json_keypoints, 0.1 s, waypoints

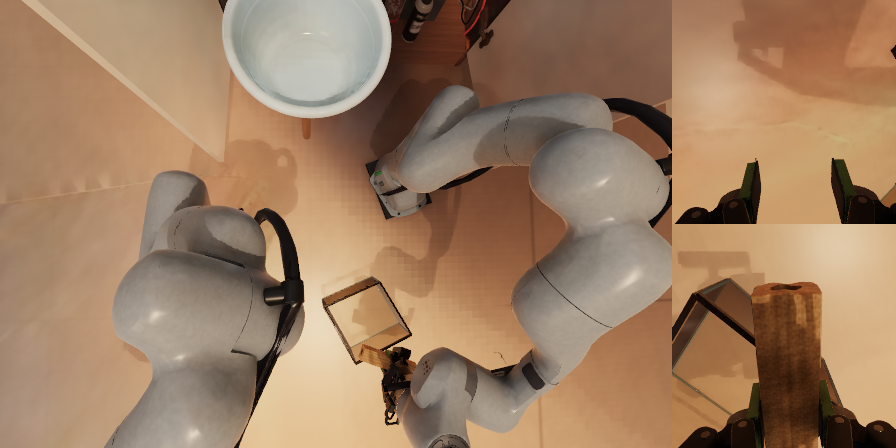R -501 -39 182, -1 0 -100, -76 64 1, 38. L -385 523 274, 17 -14 -98, 75 -62 22, 55. Camera -109 41 962, 1 -10 -100, -35 -93 9
{"right": {"points": [-499.5, -39.4, 301.8, -479.0, -57.7, 181.5, -523.2, -20.3, 182.2]}, "left": {"points": [-405.7, 539.1, 390.7, -356.7, 499.5, 282.0, -413.1, 545.8, 265.4]}}

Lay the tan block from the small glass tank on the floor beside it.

{"right": {"points": [-523.1, -35.7, 304.2, -513.7, -38.8, 184.2, -531.2, -29.1, 184.3]}, "left": {"points": [-437.4, 499.0, 394.6, -389.0, 460.9, 285.2, -445.0, 506.5, 269.5]}}
